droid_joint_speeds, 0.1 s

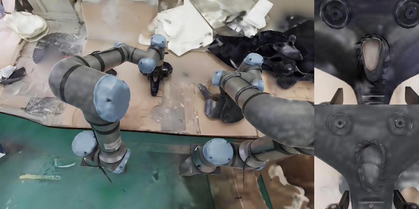R joints -93 -89 -129 -54 92 148, 384 -451 70, -4 3 -100, -48 88 4, 66. L joints -110 -104 -108 -60 92 -21, 457 9 93, -1 4 -100, 1 -100 -4, 88. Camera -172 -22 959, 46 1 -89, 6 -100 2

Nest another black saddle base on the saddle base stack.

[0.00, 0.10, 0.10, -0.20, 0.00, 0.00, 0.71, 0.00, 0.09, 0.04, -0.07, 0.01, -0.12, 0.00]
